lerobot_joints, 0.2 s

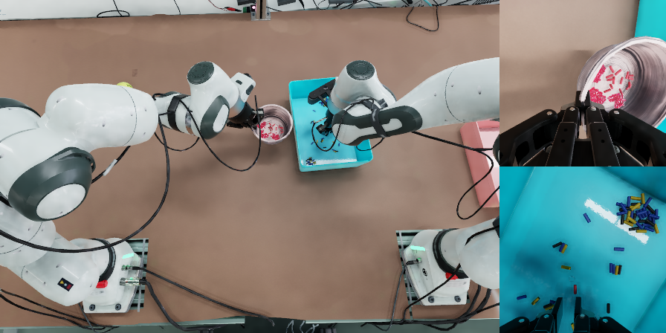R joints 26 21 8 -132 -3 152 5, 425 -224 34, -3 2 -100, 51 -86 -3, 18. L joints -33 21 -13 -124 -24 158 -28, 418 47 113, 2 -35 -94, 6 -93 35, 6. Camera -20 55 1069, 30 1 -96, -3 -100 -2
{"right_j1.pos": 26.4, "right_j2.pos": 20.7, "right_j3.pos": 7.8, "right_j4.pos": -131.8, "right_j5.pos": -2.8, "right_j6.pos": 151.6, "right_j7.pos": 5.0, "right_grip.pos": 20, "left_j1.pos": -32.9, "left_j2.pos": 20.8, "left_j3.pos": -13.5, "left_j4.pos": -123.7, "left_j5.pos": -23.7, "left_j6.pos": 157.8, "left_j7.pos": -28.4, "left_grip.pos": 7}

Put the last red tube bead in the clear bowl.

{"right_j1.pos": 28.1, "right_j2.pos": 23.8, "right_j3.pos": 5.9, "right_j4.pos": -129.2, "right_j5.pos": -5.9, "right_j6.pos": 152.2, "right_j7.pos": 7.0, "right_grip.pos": 20, "left_j1.pos": -32.9, "left_j2.pos": 20.8, "left_j3.pos": -13.5, "left_j4.pos": -123.7, "left_j5.pos": -23.7, "left_j6.pos": 157.8, "left_j7.pos": -28.4, "left_grip.pos": 0}
